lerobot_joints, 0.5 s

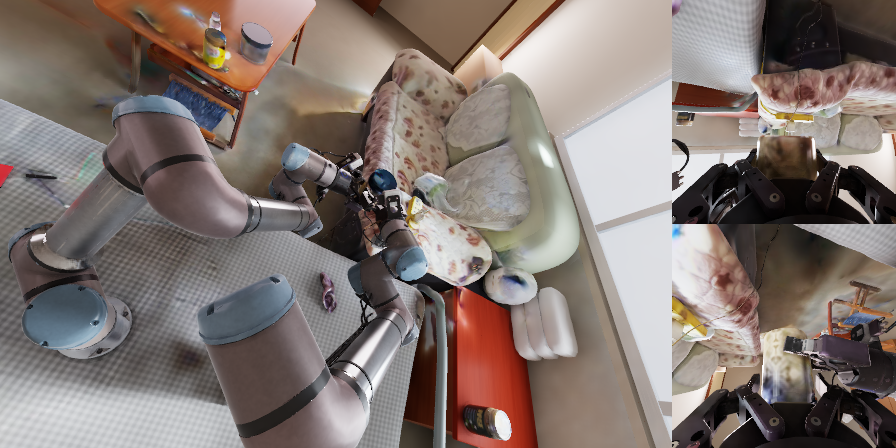R joints 48 -100 128 -169 -39 -31, 574 -294 230, 89 24 -39, -26 97 0, 87. L joints 49 -56 93 -202 -123 9, 593 -295 179, 26 -94 -21, 96 26 0, 85. Camera -6 -12 801, 55 -25 -79, 26 -85 45
{"right_j1.pos": 47.6, "right_j2.pos": -99.7, "right_j3.pos": 128.0, "right_j4.pos": -169.2, "right_j5.pos": -39.2, "right_j6.pos": -31.3, "right_grip.pos": 99, "left_j1.pos": 49.2, "left_j2.pos": -55.7, "left_j3.pos": 93.0, "left_j4.pos": -202.4, "left_j5.pos": -123.1, "left_j6.pos": 9.1, "left_grip.pos": 97}

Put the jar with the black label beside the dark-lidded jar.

{"right_j1.pos": 49.4, "right_j2.pos": -97.7, "right_j3.pos": 126.7, "right_j4.pos": -171.2, "right_j5.pos": -40.5, "right_j6.pos": -29.5, "right_grip.pos": 100, "left_j1.pos": 49.2, "left_j2.pos": -55.6, "left_j3.pos": 93.0, "left_j4.pos": -202.4, "left_j5.pos": -123.1, "left_j6.pos": 9.1, "left_grip.pos": 52}
